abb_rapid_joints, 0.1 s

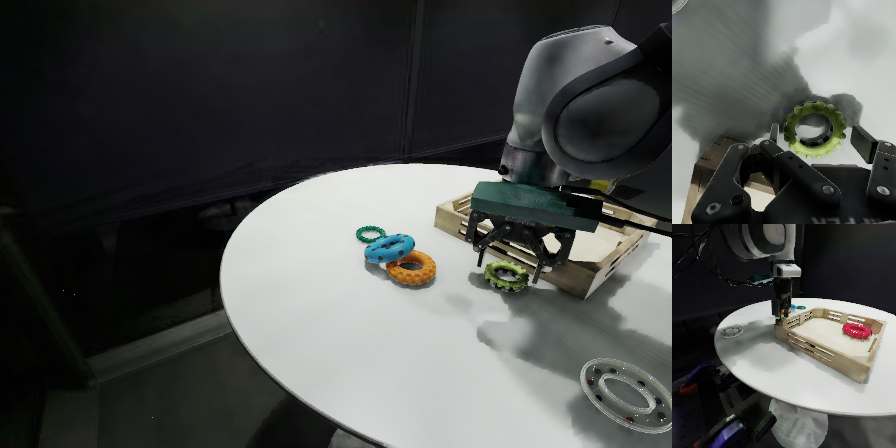R joints 27 16 -18 -131 6 145 71, 524 86 22, 0 0 -100, 91 42 0, 81. Camera 292 542 365, 76 -43 -49, -51 -86 -4
MoveAbsJ [27.3,16.3,-18.1,-131.2,5.8,145.1,70.7], vmax, fine, tool0;
g_MoveTo 80.6;

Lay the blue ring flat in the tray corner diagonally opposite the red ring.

MoveAbsJ [28.4,12.5,-18.7,-127.2,3.0,136.9,72.3], vmax, fine, tool0;
